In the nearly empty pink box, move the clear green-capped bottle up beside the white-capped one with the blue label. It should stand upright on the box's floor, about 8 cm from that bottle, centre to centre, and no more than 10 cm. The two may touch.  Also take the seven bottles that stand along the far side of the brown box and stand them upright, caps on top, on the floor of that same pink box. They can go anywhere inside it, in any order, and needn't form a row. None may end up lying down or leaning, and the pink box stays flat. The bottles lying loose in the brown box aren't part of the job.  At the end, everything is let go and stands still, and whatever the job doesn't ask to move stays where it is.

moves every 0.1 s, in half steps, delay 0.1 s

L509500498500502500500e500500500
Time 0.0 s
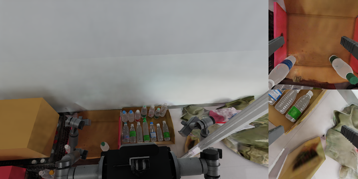C556 R595799360496595531569481569092e627781310 L395797365497596528600500508093e393781307

L530504492497508500500e497500500
L559508483493516498500e494498502
L583512470490522498500e493498504
L594518453487526501500e493498504
L595524433484528500500e493498504
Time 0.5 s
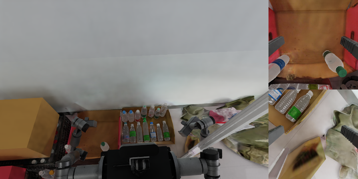C556 R595799360496595531569481569092e627781310 L410799361502597524600498497093e393781308

L588526415480530501500e493498504
L575528403478530506500e495498504
L556528400480526507500e497498503
L537524409482522507500e496500501
L521518426485518507500e498500501
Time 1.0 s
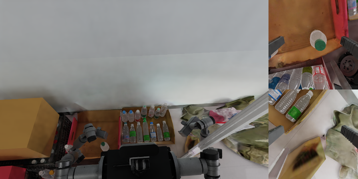C556 R595799360496595531569481569092e627781310 L431805339503600507597499474093e392780309

L510510454491512505500e498500501
L501504480496506501500e500500500
L498502494
L497502497
hold
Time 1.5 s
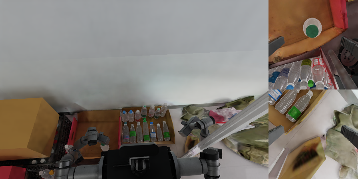C556 R595799360496595531569481569092e627781310 L433807331501600501595499468093e391780309

hold
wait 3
L498528501500500503463
L500558503500500503463
L498566501500498500473
L497560500500498500486
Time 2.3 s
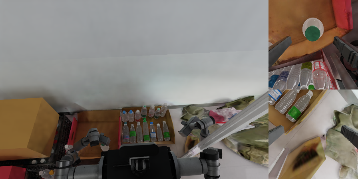C556 R595799360496595531569481569092e627781310 L433815331500600501595500468065e388781306

L497544500498500501495e501518465
L498530501e513518470
L502514499500498500460
L502504499500498500460
L500500500500500500460
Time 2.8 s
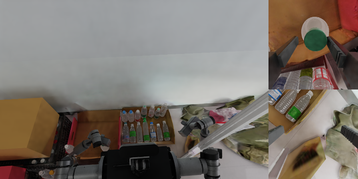C556 R595799360496595531569481569092e627781310 L432824331499600500595501468040e386784299

L500500500500500500467e508506493
L500500500500500500471e510506494
L500500500500500500471
L500500500500500500471
hold
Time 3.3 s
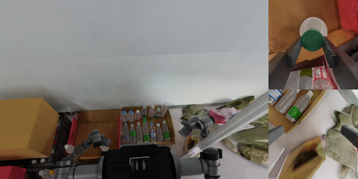C556 R595799360496595531569481569092e627781310 L432824331499600500595501468030e387785298

L497476500
L497452500
L454456503500490500490
L409468505502480499490
L381486503500474500490
L378496503500474500490
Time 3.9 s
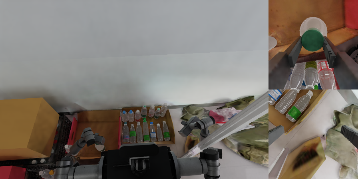C556 R595799360496595531569481569092e627781310 L420815331500600500598500478030e382783297

L375500503498474501490
L375500503498474501490e418468439
L382504502500474500490e431468439
L388506499500476500490
L428522499500484500490
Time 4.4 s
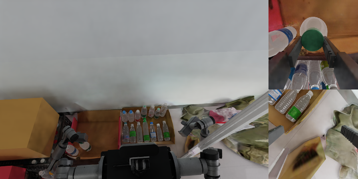C556 R595799360496595531569481569092e627781310 L388815333500600500600500502030e363777283

L465538499500492500490
L489536499
L496526498
L499518498
L499514498
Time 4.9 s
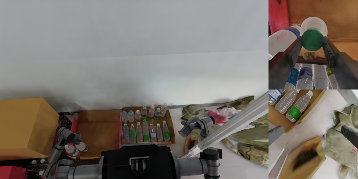C556 R596799360496595531569481569092e627781310 L380823332500600500600500508030e360776275

L499506498
hold
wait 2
L502502499500500500526
L500500500500500500526
L500500500500500500521
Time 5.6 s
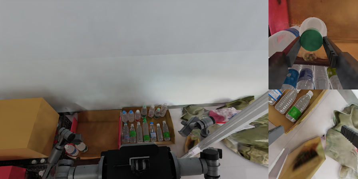C556 R596799360496595531569481569092e627781310 L380823333500600500600500507041e360776274

L500500500500500500508
hold
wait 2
L500472500
L500444500
L529432525503506500500
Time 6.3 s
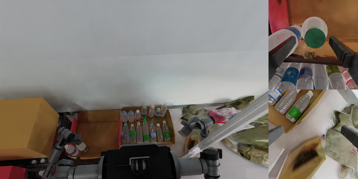C556 R596799360496595531569481569092e627781310 L380820332501600500600499507055e361776277

L559430549504510502500
L586460571508514501500
L602492584510518499500
L609506585510518499500
L607506587510516499500
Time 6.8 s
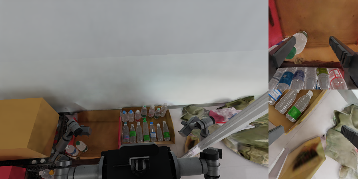C556 R596799360496595531569481569092e627781310 L400810348500600505600500496055e368774299

L606506585507516499500
L607504587507518499500
L607504587510518499500
L609504585511518498500
L608504584509518498500
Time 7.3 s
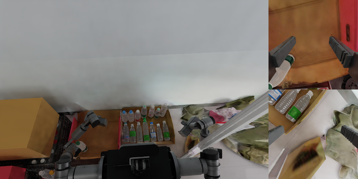C556 R596799360496595531569481569092e627781310 L428812370502599512598500480055e386772318

L608504584509516498500
L609504585509516498500
L609504585507518496500
L608502584507518496500
L605502581507516496500
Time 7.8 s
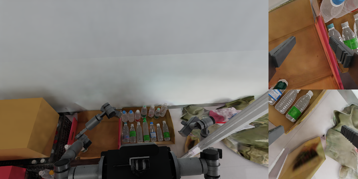C556 R596799360496595531569481569092e627781310 L456815392507598518594500465055e405763331

L584500562507512496500
L564498545506510498500
L531500523
L509498508
hold
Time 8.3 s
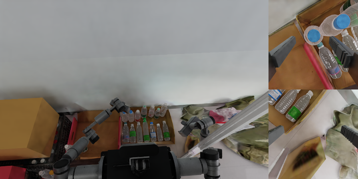C556 R596799360496595531569481569092e627781310 L472815405511597522590500456055e419755337

hold
L504522505
L511546509
L510550505
L504546502
L501536502
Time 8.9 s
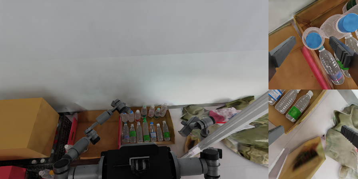C556 R596799360496595531569481569092e627781310 L473824406510597522590500456055e421756335

L500526500
L502512499502500499460
L500504500502500499460e503510492
L500500500500500500460
L500500500500500500468
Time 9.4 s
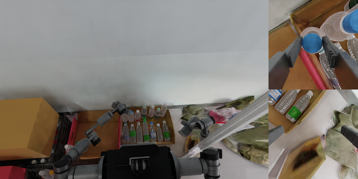C556 R596799360496595531569481569092e627781310 L474827406511597523590500456030e421758334

L500500500500500500473
L500500500500500500473
L500474500500500500473
L500448500
L500410500
L500384503
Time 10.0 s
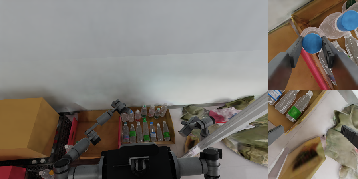C556 R596799360496595531569481569092e627781310 L474818405511597522590500456028e421755336

L497372503
L496368501
L458406473500496500490
L423444445502490499490
L400482428500488500490
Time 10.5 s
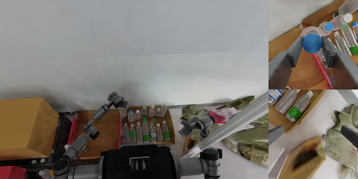C556 R596799360496595531569481569092e627781310 L466791399510597522591500459028e416750338

L396500423500488500490
L393504423500488500490
L392506422500488500490
L393512423500488500490
L395518425500488500490
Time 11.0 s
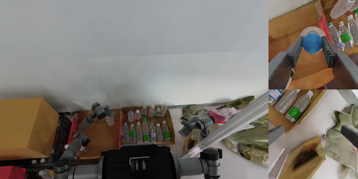C556 R596799360496595531569481569092e627781310 L438791379508597524595499469028e396765327

L397532425500488500490
L399540426500488500490
L408562434500488500490
L418582439498490501490
L442600455498494501490
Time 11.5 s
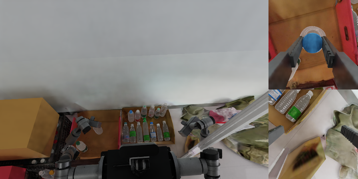C556 R596799360496595531569481569092e627781310 L413805361506597525598499479028e379776306

L462610472500496500490
L481590485
L492566494
L499544498
L499530498
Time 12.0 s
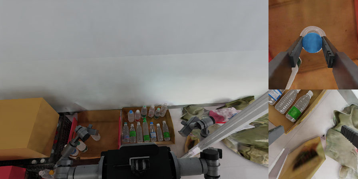C556 R596799360496595531569481569092e627781310 L409824358506597525598499481028e372782286

L498520501
L498514501
L500506500
hold
hold
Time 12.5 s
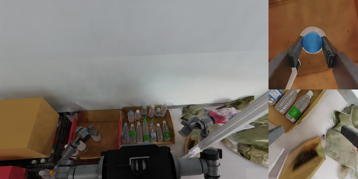C556 R596799360496595531569481569092e627781310 L409828358506596526598499481028e372783284

hold
L498500501500498500528
L498498501500498500528
L498498501500500500522
L500500500500500500509
hold
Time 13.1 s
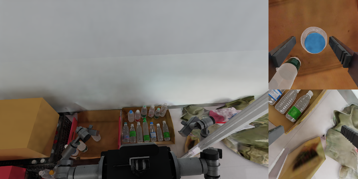C556 R596799360496595531569481569092e627781310 L408828358505596526598499481055e372783285

hold
L500474500
L500450500
L531436521500504500500
L561432540500508500500
L588452556503512500500
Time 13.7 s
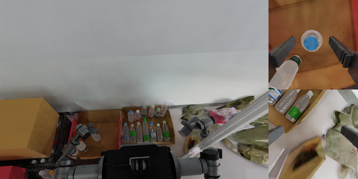C556 R596799360496595531569481569092e627781310 L412818360505597525598500480055e375781293

L603476564503514500500
L610490566502514499500
L612494567502514499500
L612496567503514500500
L610496566504514499500
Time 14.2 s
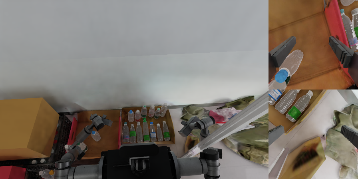C556 R596799360496595531569481569092e627781310 L439814377508596525595500468055e393776315

L610496566503514497500
L611496563502514499500
L612494564502514499500
L612496564502514499500
L608496563502514499500
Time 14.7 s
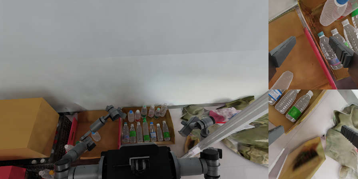C556 R596799360496595531569481569092e627781310 L468814394512596525590500456055e413766328

L606494561503514500500
L585494548503510500500
L561494534502506499500
L530498516
L510496505
